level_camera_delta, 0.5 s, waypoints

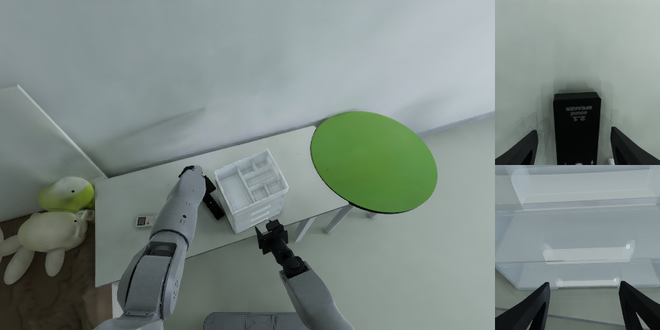R 67 911 299, -40 42 81, 91 4 42, 57. L -183 967 455, 5 99 13, 79 -12 60, 62. Base. Camera 998, 0 85 53, 100 -1 0

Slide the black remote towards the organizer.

R500502505500501501499 L501512502500500500501 B500500500
